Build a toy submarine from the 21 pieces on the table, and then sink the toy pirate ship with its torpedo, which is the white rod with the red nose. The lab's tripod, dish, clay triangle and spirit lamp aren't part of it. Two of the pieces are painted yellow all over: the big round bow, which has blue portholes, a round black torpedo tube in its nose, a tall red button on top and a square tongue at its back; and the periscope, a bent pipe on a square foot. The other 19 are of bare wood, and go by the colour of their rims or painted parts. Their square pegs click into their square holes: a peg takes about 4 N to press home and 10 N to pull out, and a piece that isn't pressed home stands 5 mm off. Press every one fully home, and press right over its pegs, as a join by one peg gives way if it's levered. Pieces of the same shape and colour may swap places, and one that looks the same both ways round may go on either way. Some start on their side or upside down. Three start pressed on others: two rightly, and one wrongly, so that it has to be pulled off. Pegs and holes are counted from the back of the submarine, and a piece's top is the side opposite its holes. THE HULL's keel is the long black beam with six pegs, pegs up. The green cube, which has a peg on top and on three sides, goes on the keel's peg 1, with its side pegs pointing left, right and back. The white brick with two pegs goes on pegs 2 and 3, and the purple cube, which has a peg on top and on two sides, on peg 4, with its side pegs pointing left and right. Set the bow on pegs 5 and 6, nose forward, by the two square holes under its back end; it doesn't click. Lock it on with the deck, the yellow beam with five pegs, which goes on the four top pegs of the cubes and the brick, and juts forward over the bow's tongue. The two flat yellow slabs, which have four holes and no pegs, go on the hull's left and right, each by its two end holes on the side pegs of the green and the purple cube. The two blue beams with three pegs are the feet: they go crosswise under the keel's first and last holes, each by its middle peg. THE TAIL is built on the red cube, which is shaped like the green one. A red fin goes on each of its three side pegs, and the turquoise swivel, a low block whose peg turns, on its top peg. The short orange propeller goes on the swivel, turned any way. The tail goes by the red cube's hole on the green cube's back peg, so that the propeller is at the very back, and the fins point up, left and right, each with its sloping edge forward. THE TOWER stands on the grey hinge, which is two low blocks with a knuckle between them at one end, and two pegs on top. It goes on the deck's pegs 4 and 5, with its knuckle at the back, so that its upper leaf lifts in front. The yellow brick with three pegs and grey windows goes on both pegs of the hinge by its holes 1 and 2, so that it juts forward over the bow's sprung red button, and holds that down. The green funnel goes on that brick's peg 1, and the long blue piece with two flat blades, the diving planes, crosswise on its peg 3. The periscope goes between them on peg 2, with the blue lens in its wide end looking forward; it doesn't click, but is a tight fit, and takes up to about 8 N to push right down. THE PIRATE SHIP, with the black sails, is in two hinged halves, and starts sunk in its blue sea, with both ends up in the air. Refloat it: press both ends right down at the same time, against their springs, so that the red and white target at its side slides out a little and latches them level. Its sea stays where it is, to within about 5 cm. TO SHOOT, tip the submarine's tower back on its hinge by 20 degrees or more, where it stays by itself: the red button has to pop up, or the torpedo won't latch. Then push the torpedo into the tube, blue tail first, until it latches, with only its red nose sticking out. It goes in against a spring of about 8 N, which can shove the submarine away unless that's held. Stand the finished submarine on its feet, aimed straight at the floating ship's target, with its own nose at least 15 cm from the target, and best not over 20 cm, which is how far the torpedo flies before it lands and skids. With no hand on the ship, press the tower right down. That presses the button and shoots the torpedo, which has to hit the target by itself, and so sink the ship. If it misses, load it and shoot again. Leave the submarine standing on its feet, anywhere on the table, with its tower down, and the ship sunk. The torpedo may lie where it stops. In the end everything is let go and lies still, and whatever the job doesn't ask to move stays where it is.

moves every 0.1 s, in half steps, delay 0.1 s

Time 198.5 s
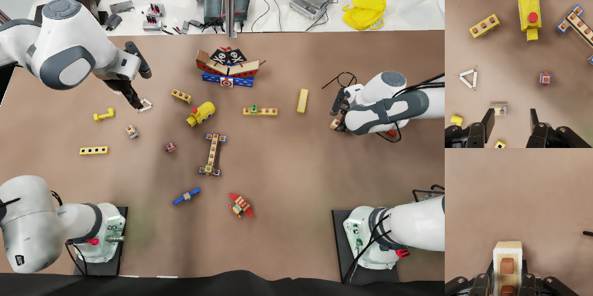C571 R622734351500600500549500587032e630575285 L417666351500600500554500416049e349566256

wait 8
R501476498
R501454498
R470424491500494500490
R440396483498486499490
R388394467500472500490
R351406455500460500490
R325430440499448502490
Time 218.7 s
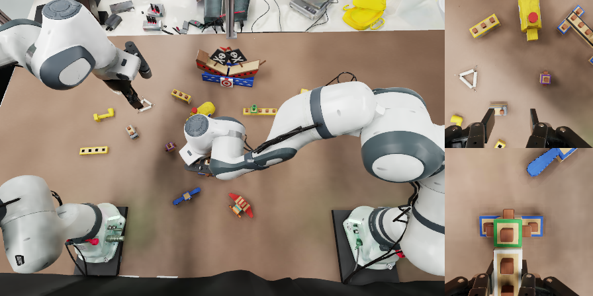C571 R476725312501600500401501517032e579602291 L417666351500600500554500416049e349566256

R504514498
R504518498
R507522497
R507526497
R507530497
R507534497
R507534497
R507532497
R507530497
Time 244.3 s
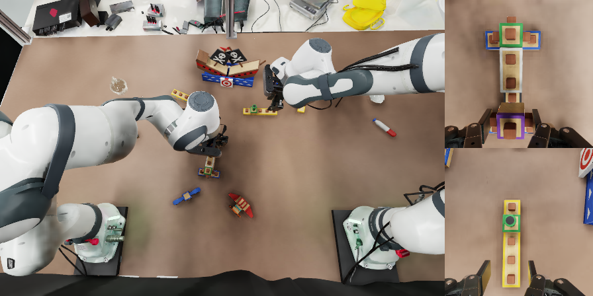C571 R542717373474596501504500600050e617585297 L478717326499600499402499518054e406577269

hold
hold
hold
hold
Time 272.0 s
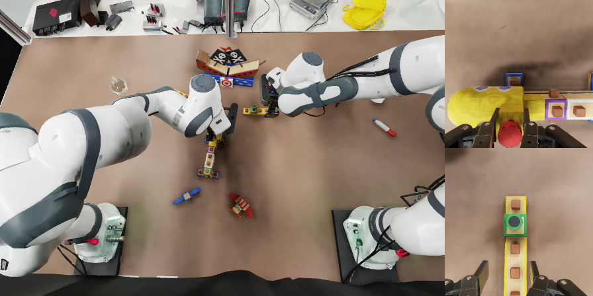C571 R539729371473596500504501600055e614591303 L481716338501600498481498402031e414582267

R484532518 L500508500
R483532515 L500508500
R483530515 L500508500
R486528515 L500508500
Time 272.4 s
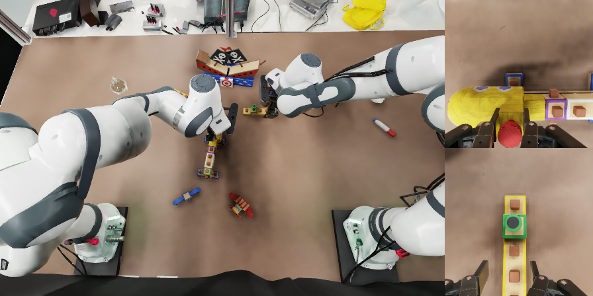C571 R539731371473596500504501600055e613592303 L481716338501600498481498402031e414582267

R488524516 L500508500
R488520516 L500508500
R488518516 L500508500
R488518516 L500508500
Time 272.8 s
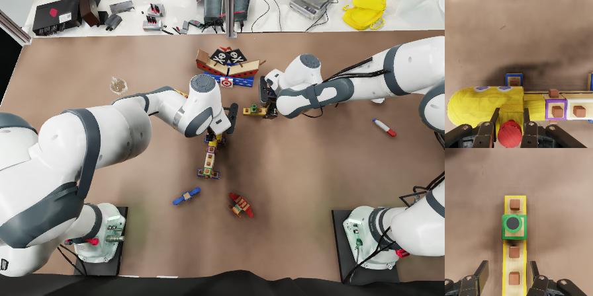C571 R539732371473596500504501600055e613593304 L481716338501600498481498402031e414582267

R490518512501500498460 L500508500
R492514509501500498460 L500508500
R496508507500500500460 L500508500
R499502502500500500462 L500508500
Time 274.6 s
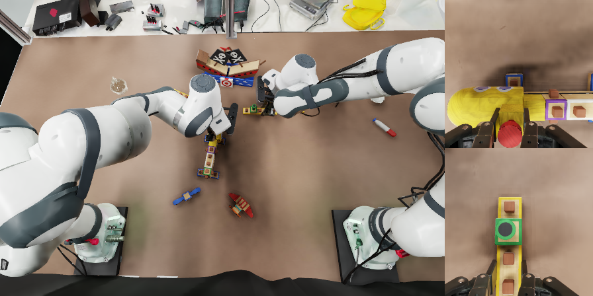C571 R537734373474597501504501600031e611595306 L481716338501600498481498402031e414582267

L499508502
L499506502
L499504502
L497500501
L497498501
L497498501500500500518
L497498501500500500518
L497498501500500500518
L498498499500500500511
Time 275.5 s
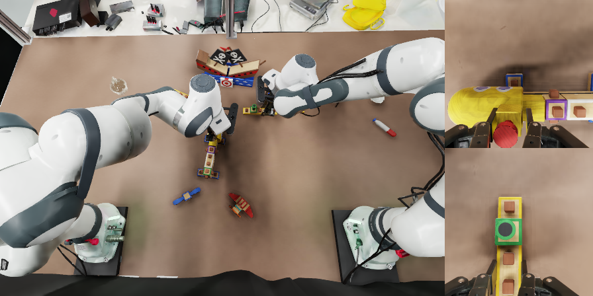C571 R537734373474597500504501600031e611595306 L481716338501600498481498402044e414582267

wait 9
L498478499
L498458499
L506420509499500497500
L510390521499498494500
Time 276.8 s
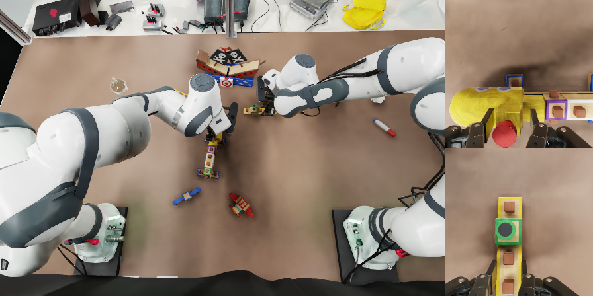C571 R537734373474597500504501600031e611595306 L482715339502600498481498402049e414582267

L538404555498494470493
L566434590496490447493
L579478607494488427494
L577514613495488423500
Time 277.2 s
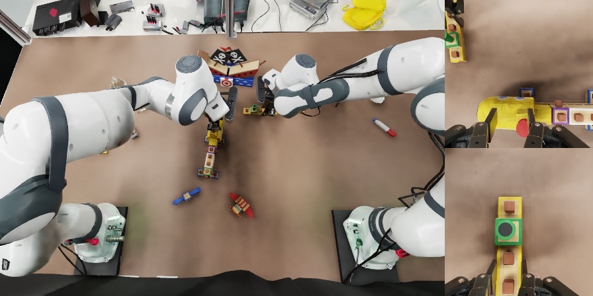C571 R537734373474597500504501600031e611595306 L489701345522597496484500401042e407578270

L555526585497490446500
L562536582497490446500
L582534583495490437500
L593536593494492432500
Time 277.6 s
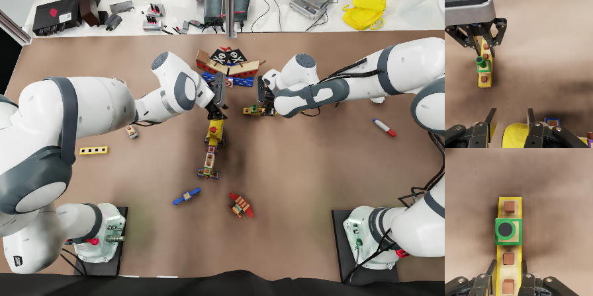C571 R537734373474597500504501600031e611595306 L496704357555584496491501400042e407582280

L590544600493494434500
L583548593493496448500
L577550585493498460500
L562550559496500476500
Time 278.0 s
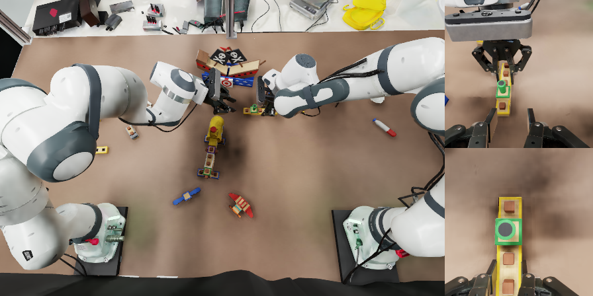C571 R537734373474597500504501600031e611595306 L504709369578563497496501400042e410591292

L549546534498502485500
L539528518499502490500
L530512509498502492500
L523500508500502493500
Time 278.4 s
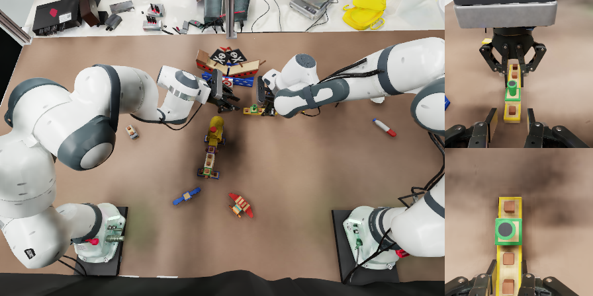C571 R537734373474597500504501600031e611595306 L509716373581558497496500400042e413599299

L520496510500502493500
L518498509499502494500
L516498508499502494500
L515502507
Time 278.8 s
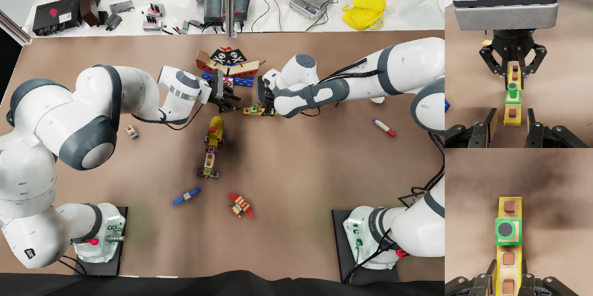C571 R537734373474597500504501600031e611595306 L510716374582557497496500400042e413600299

L511504505
L507506504
L503504502
hold
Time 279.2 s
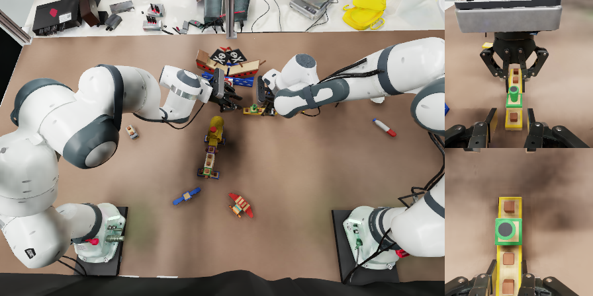C571 R537734373474597500504501600031e611595306 L511716375583556496495500400042e413601300

hold
L499496497
L498496496
L507502497
L517508496
L525514497
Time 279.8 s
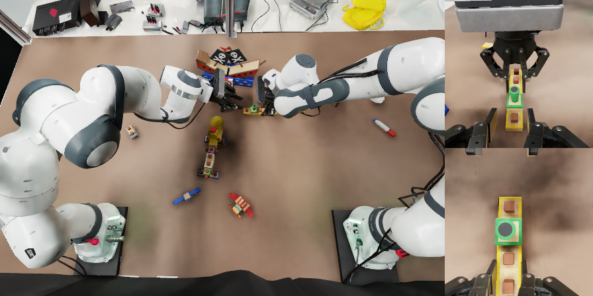C571 R537734373474597500504501600031e611595306 L512716375583556496495500400042e414602300

L532520499
L532526502
L533528504
L530528505
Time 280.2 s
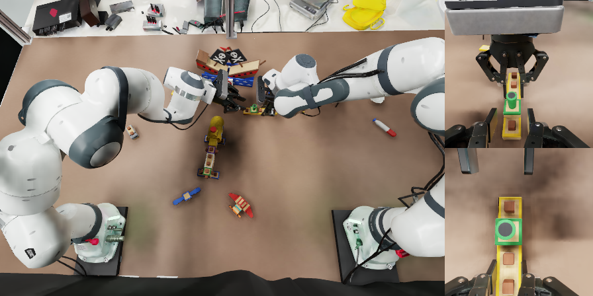C571 R537734373474597500504501600031e611595306 L516717374584554495494499400042e415604301

L530526505
L530524505
L530524505501496506500
L528524504501496506500
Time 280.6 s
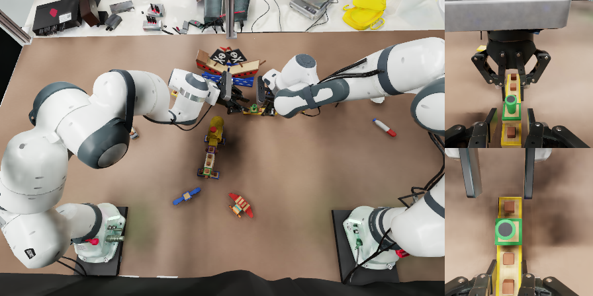C571 R537734373474597500504501600031e611595306 L520720374584554494494500400042e417607302

L526522504500496504500
L524522503498496506500
L523522505498494506500
L523520505500494507500
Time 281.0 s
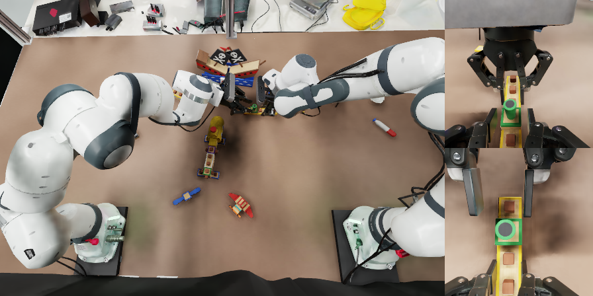C571 R537734373474597500504501600031e611595306 L523722374584554494493500400042e419610302

L521520504500496507500
L519518503501496506500
L518518505500496504500
L516516505500496504500
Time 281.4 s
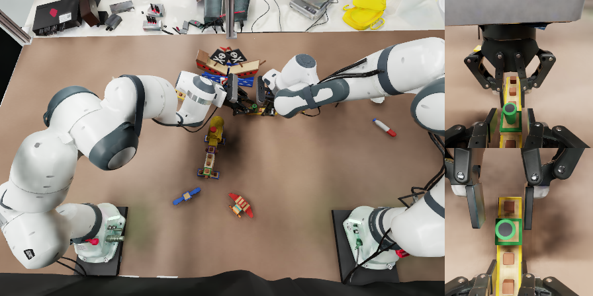C571 R537734373474597500504501600031e611595306 L525723373584554494493500400042e420612302

L514516504498496506500
L511514505498494506500
L510512504500496507500
L508510503500496507500
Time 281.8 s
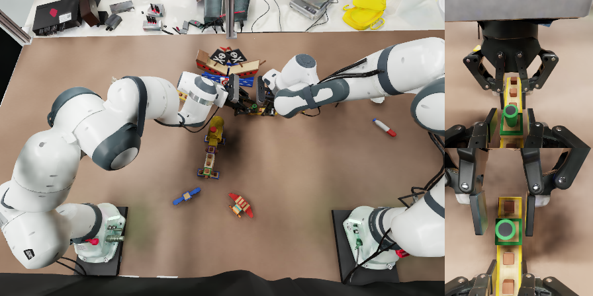C571 R537734373474597500504501600031e611595306 L527724374584554494494500400042e421614302

L506510502500496507500
L504510500500496507500
L503510502500496507500
L503510499500498504460
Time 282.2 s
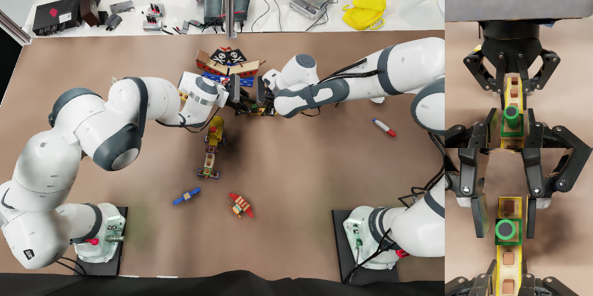C571 R537734373474597500504501600031e611595306 L527724374584554495495500400042e421614302

L502506501501498503460
L499506502501500503460
L495502504501500503476
L496502502502500501483
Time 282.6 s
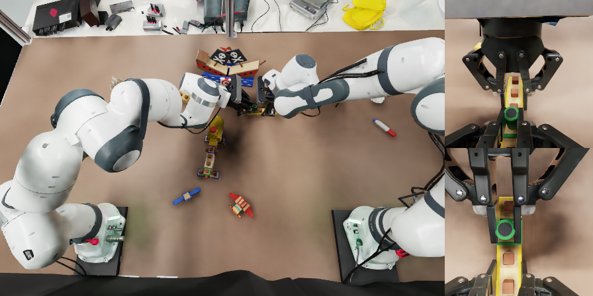C571 R537734373474597500504501600031e611595306 L528725374583556496496500400018e422615301

L497502501502502501483
L497502501500502500483
L497502501
L497502501
L497502501
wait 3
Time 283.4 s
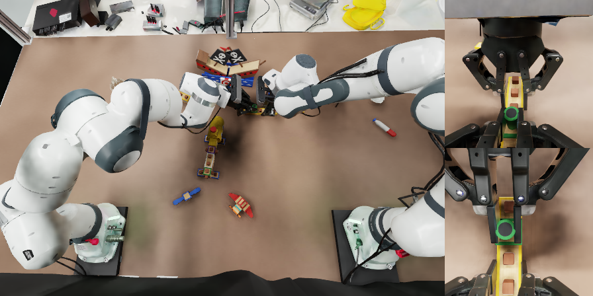C571 R537734373474597501504501600031e611595306 L528725374583556496496500400018e422615301

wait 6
R501508498
R502516497
R503524495 L499494502
R504530493497500501490 L501486503
R505538492 L502480504501500498490
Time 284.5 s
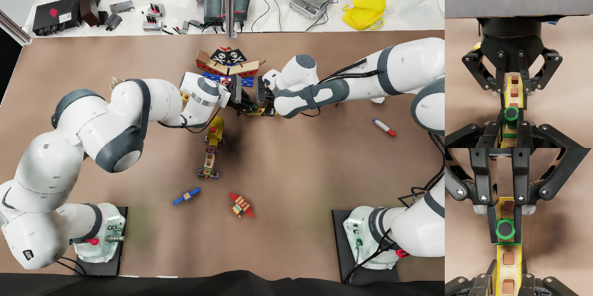C571 R537734373474597501504501600031e611595306 L528725374583556496495500400018e422615301

R509544489 L507472504
R510552488496500500490 L508464505
R511560486494500498490 L510458506502498494490
R511560486494500498490 L512450508502498494490
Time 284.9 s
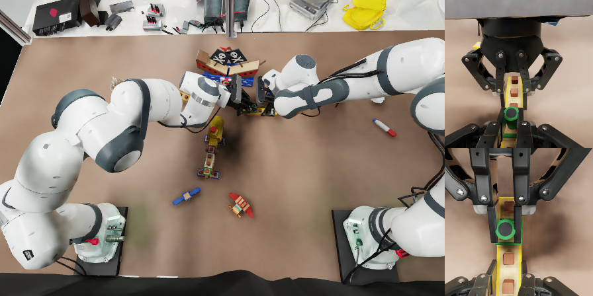C571 R537734373474597501504501600031e611595306 L528725374583556495494500400018e422615301

R511560486494500498490 L513444509503498492490
R511560486494500498490 L513444509503498492490
R511560486494500498490 L513444509500498488490
R511560486494500498490 L512442510498498485490
R511558486494500498490 L512442508504498483490
R513560487494500498490 L512444508510498480490
R514560485494500498490 L514444504513498487490
R512558484494500498490 L517444504515498495490
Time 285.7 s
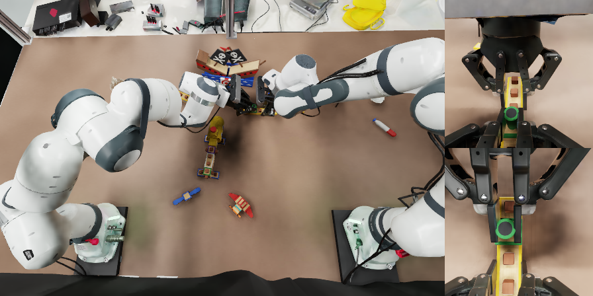C571 R537734373474596501504500600031e611595306 L528725374583555495494501400018e422615302

R512558484494500498490 L517444504510496504490
R512560484494500498490 L518444505504496509490
R512560484494500498490 L517444506497496505490
R512558484494500498490 L516444508489498498490
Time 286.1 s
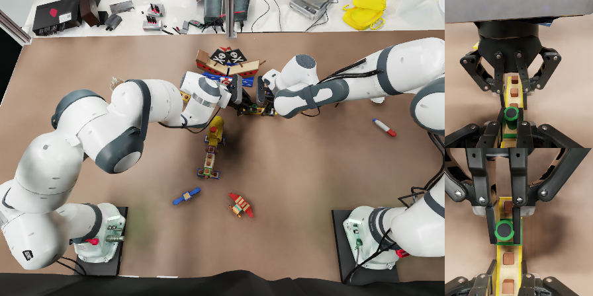C571 R537734373474596501505500600031e611595306 L528725374581558496494502400018e422615301

R512560484494500498490 L515444507495498490490
R512560484494500498490 L513444506499498483490
R515560484494500498490 L516444505501498484490
R515560484494500498490 L516444505501498484490
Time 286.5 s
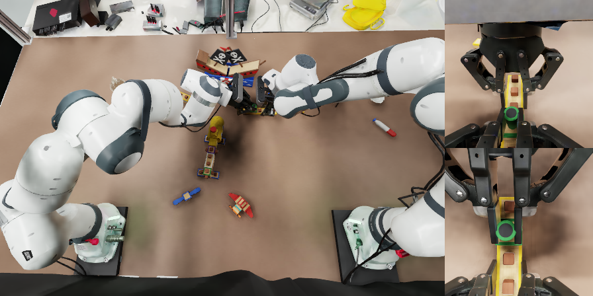C571 R537734373474596501504500600031e611595306 L528725374580559495494500400018e423615301

R515560484494500498490 L516444505501498484490
R515560484494500498490 L516444505502498485490
R515560484494500498490 L516444505502498485490
R515560484494500498490 L516444505501498487490
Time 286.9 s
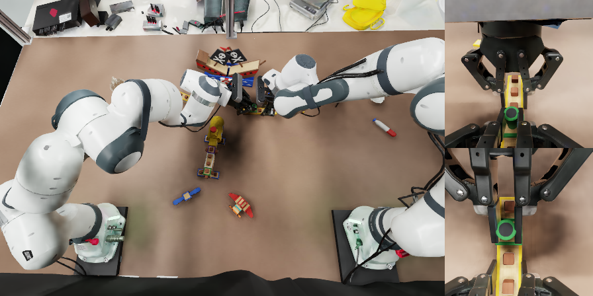C571 R537734373474596501505500600031e611595306 L528725375581558495494500400018e422615301

R515560481494500498490 L515448502500498488490
R514562478492500497490 L514450500499498490490
R512562477492498497490 L513458499500498493490
R510558478494498498490 L496502491
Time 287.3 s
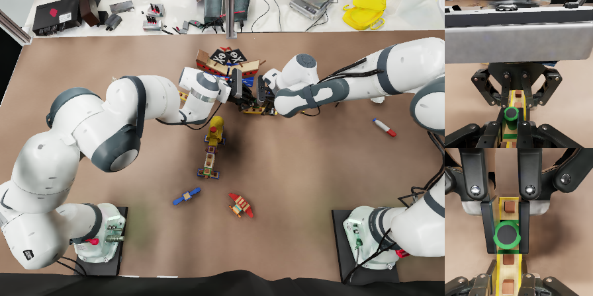C571 R537734374474596501505500600031e612595306 L531715377586552497495502400018e421612301

R510558478494498498490 L485550479496502510490
R510558478494498498490 L481572478495502511490
R510558478494498498490 L485560486498502511490
R510558478494498498490 L495536497500502507490
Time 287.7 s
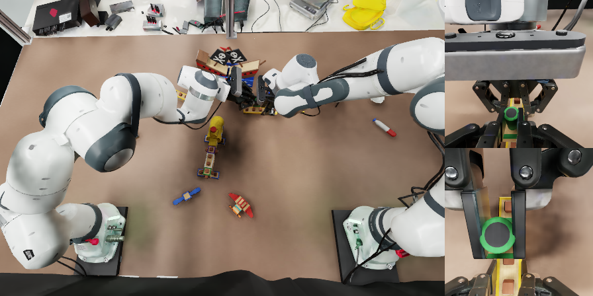C571 R537734374474596501505500600031e612595306 L530715375586552496496500400018e420610301

R510558478494498498490 L502514504
R510558478494498498490 L507498507
R510558478494498498490 L508492510
R510558478494498498490 L508494510
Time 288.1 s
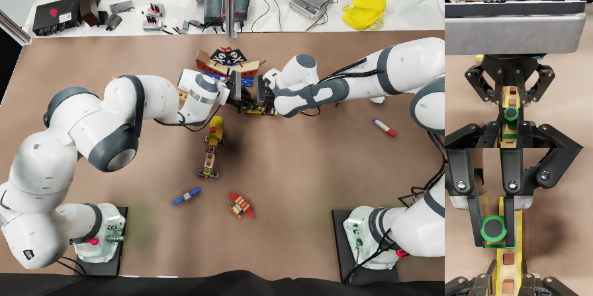C571 R537734374474596501505500600031e612595306 L529719374585553495495500400018e420612301

R510558478494498498490 L505498508
R510558478494498498490 L501502506
R510558478494498498490 L500504504
R510558478494498498490 L499506502
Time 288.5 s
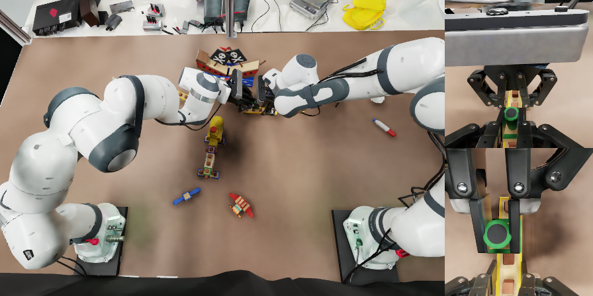C571 R537734374474596501505500600031e612595306 L530718375584553496494501400018e421612301

R510558478494498498490 L500504500
R510558478494498498490
R510558478494498498490
R510558478494498498490
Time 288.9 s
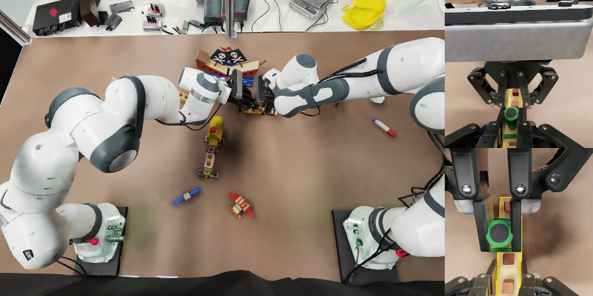C571 R537734374474596501505500600031e612595306 L530718375584554496495500400018e421612301

R510558478494498498490
R506544483 L485482502
R505530489496500500490 L468468501
R503514495498500499490 L438434501
R500500500 L410402497
L368384480498508499490
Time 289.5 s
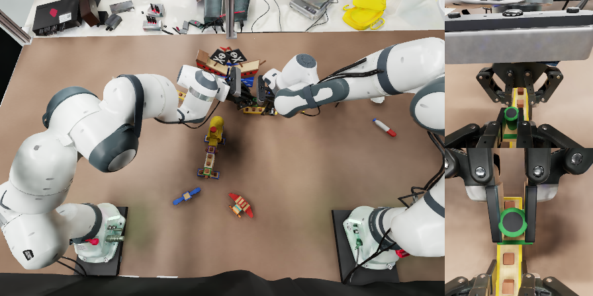C571 R537734374474596501505500600031e612595306 L528717377584555497496502400018e421611301

L338378463497514498490
L310410440496528500490
L297446420494540501490
L297488406496552502490
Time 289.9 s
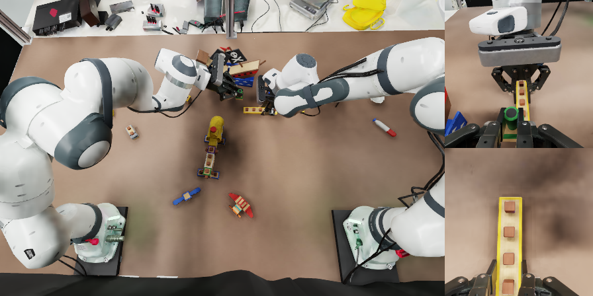C571 R537734374474596501505500600031e612595306 L511703380582556494491503400018e411597298

L306518402497560501490
L317534400497564498490
L327542404497566493490
L337542410496562491490
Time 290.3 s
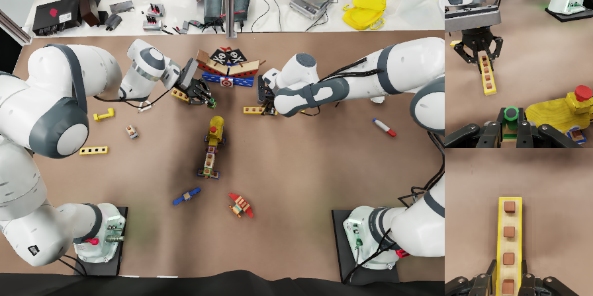C571 R538734374474597500505501600031e612595306 L477706369573560467460499408018e400591301

L341546418495558490490
L362552426494550487490
L378554434494542487490
L418558450496528488490
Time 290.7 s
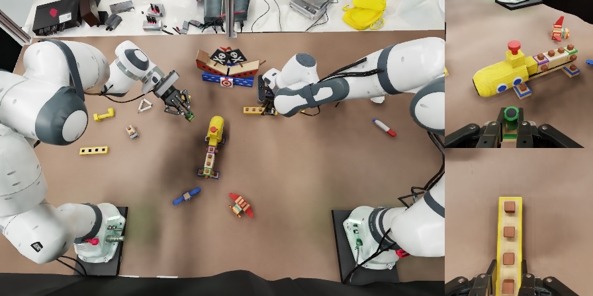C571 R538734374474597500505501600031e612595306 L452715359561559447436497423018e396594306

L448560462496520488490
L478552474498512489490
L496542481498510489490e486530529
L503520488499506487490e483518523
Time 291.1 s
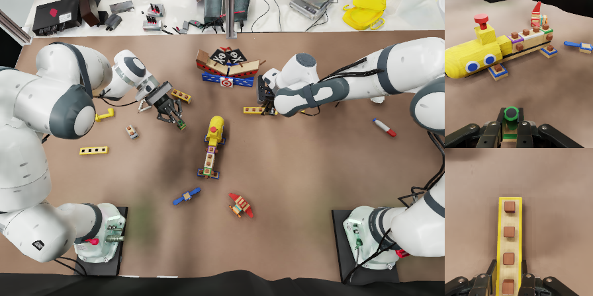C571 R538734374474597500505501600031e611595306 L443725354557558441430496429018e396599311

L507504493500504488490
L505492496500504488490
L504488493502504489490
L507486493502504489490
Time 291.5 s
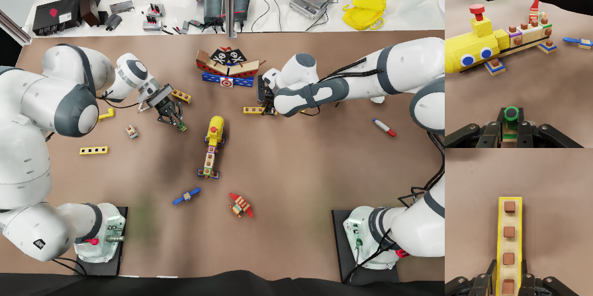C571 R537734374474597500505501600031e611595306 L443728354556557440429496429018e396602313

L506488490500504488490
L504488490499502490490
L502488494500502493490
L499490494
